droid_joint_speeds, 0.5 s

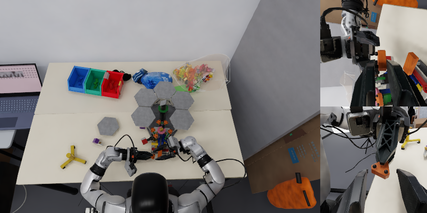R joints -50 -57 38 1 66 11 73, 227 -18 176, -31 95 -8, 94 29 -15, 35. L joints -38 51 -20 -12 -6 -43 -55, 221 10 177, 1 -97 -26, -23 25 -94, 12. Camera -16 -21 1102, 47 -2 -88, -1 -100 1

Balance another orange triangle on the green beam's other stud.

[0.00, 0.02, 0.01, -0.06, 0.00, 0.02, -0.08, 0.63, 0.00, 0.00, 0.00, 0.00, 0.00, 0.00, 0.00, 1.00]
